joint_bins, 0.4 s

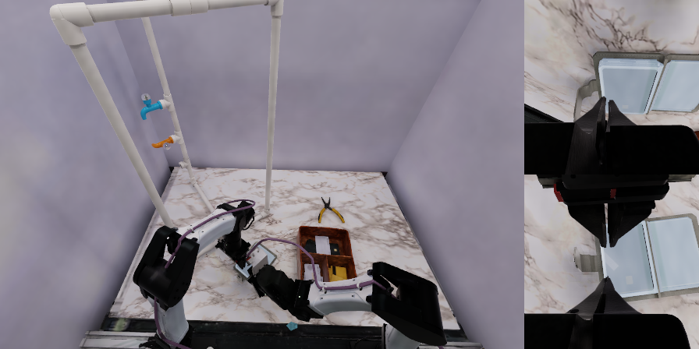R joints 70 103 47 26 22 11, 204 100 53, 61 62 -49, 71 -70 1, 0. L joints -27 103 70 -61 0 -78, 245 143 47, -7 4 -100, 78 -63 -8, 0. Camera -85 68 834, 71 0 -71, 2 -100 1

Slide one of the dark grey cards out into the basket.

128 127 128 127 129 129 0 126 127 118 138 129 125 0
